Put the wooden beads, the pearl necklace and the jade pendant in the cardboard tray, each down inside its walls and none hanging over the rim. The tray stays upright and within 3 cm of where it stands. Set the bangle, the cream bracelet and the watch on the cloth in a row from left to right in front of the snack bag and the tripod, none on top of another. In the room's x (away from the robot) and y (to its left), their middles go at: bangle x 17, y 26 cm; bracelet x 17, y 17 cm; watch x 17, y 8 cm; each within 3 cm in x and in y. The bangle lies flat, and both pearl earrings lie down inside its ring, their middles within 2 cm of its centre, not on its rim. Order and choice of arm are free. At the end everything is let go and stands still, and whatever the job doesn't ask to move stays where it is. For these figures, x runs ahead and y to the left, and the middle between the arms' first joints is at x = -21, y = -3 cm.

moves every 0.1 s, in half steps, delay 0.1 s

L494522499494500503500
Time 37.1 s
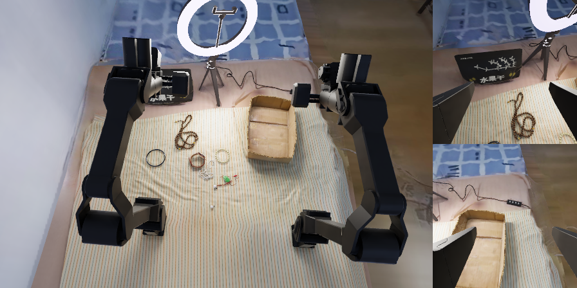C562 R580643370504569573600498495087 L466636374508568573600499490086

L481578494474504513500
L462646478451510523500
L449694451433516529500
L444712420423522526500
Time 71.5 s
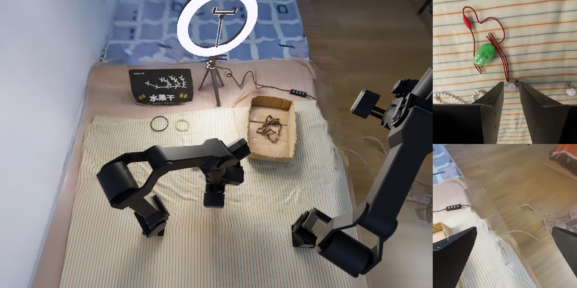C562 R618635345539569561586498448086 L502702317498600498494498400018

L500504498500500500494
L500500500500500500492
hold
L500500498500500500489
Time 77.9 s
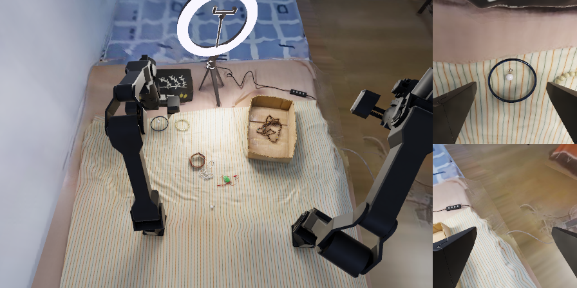C562 R618635345539569561586498448086 L451697385503600498600497509081

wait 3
L506500497
L525494491502498500500
L551492475500494498500
L570486461500490498500
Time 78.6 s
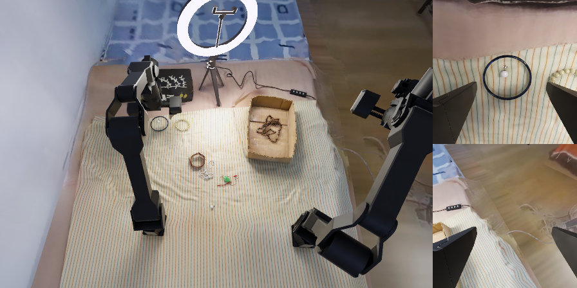C562 R618635345539569561586498448086 L454696383503600498599497510080

L586484448498488498500
L593484433498486498500
L595488419498484498500
L588490410498484498500
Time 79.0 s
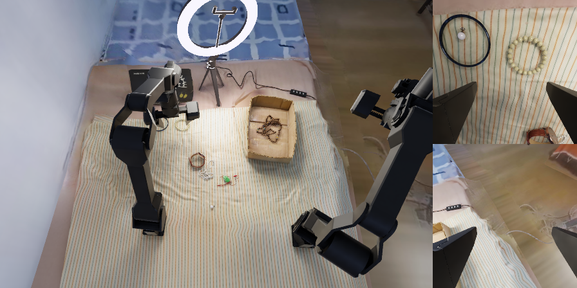C562 R618635345539569561586498448086 L471693373504600498598497518080

L578492405498484498500
L566496402498484498500
L554500407498484498500
L541502416498486498500
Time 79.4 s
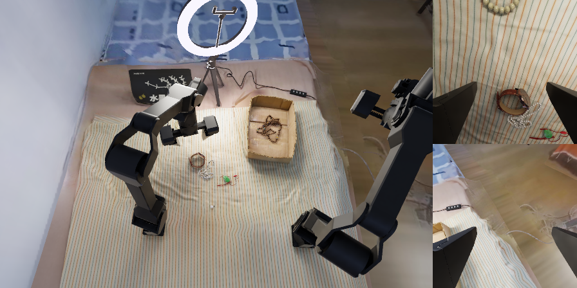C562 R618635345539569561586498448086 L486691354504600498596497529080

L527504430500488498500
L517504448500492500500
L509504467500494500500
L503502486
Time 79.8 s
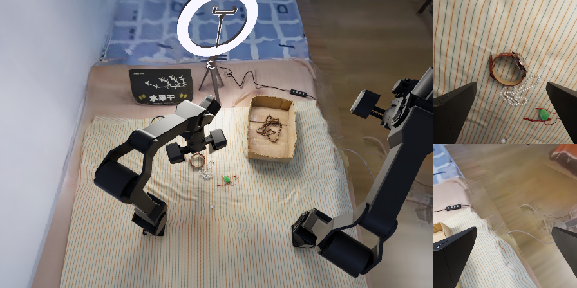C562 R618635345539569561586498448086 L492691341504600498593497537080

hold
hold
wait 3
L496504504500496500500
L493508509500490502500
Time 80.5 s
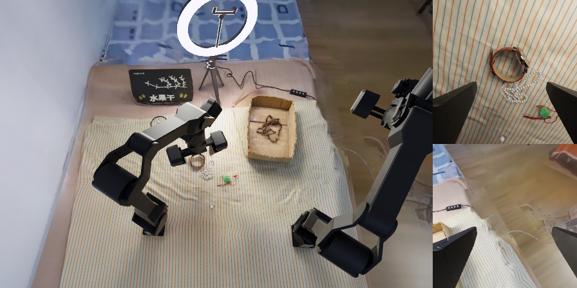C562 R618635345539569561586498448086 L492691341505600498593496537080

L493512509498488502500
L493512509500488502500
L497518508500492500500
L500524502
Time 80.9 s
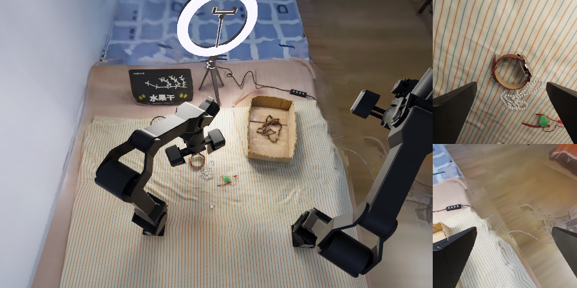C562 R618635345539569561586498448086 L490694343503600498589498545080

L500526500
L502526500
L500518500
L502516500
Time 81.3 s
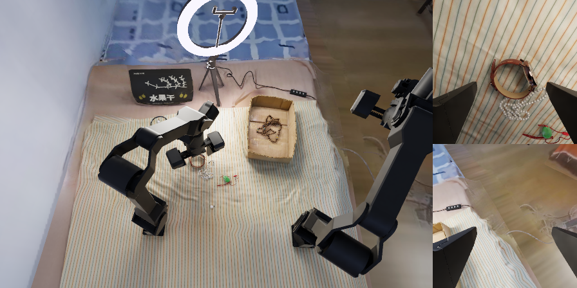C562 R618635345539569561586498448086 L490699343503600498589498545080

L500518500
L500518502
L500512502
L502508500
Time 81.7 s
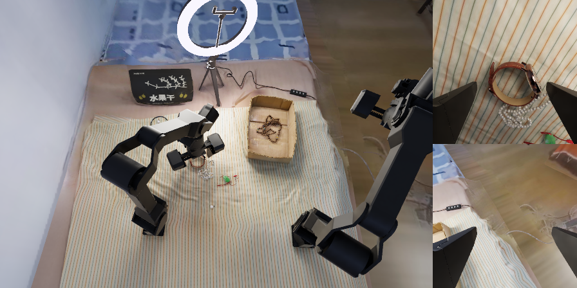C562 R618635345539569561586498448086 L490702344503600498589498545080

L500506498500502500494
L500504500500502500494
L500502500500500500488
L502500500500500500488
